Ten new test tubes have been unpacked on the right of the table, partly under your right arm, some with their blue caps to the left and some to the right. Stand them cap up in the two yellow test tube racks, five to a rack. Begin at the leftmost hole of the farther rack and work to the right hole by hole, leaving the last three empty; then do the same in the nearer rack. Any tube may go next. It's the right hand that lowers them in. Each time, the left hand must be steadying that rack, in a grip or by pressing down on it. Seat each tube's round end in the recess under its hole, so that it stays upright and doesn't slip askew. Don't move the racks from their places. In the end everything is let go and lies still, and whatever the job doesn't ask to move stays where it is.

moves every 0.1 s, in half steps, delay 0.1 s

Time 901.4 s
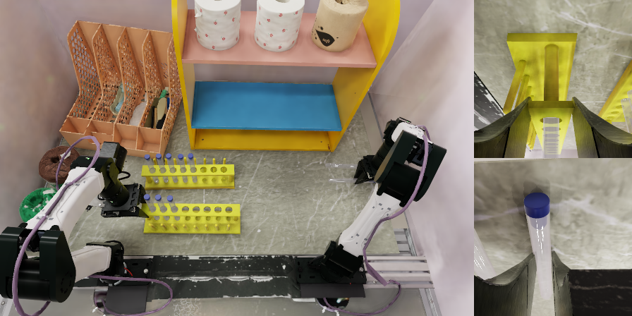C558 R617732377501600490504490401013 L446714337514599499498501600037

R499498497498500499488
R498484496497498501490
R495470492
R478438501507486500490
R465408512521474496490
R425382527543456491490
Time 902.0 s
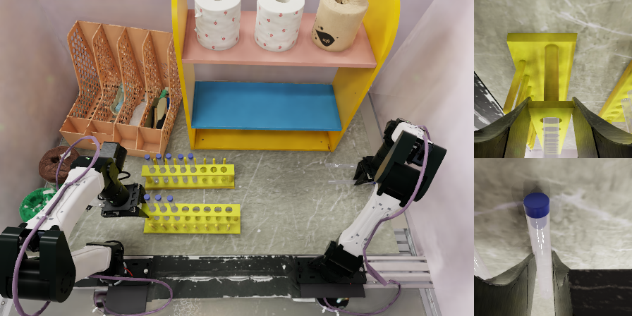C558 R616730375500599489506489401013 L446714337514599499498501600037

R384372537559440487490
R348384532566428488490
R336398536567424489490
R336412536569424490490
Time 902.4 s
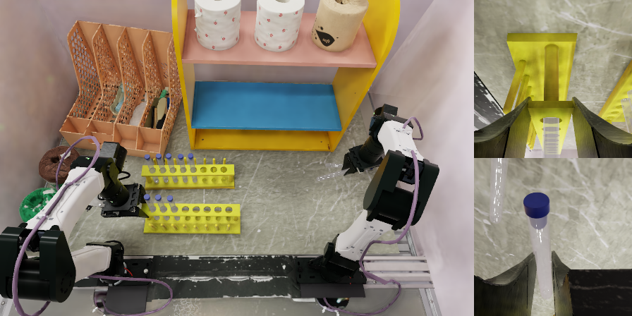C558 R598713377505599513535510407013 L446714337514599499498501600037

R337416537569424490490
R337416534572424492490
R335410533576424494490
R331406529578424498490
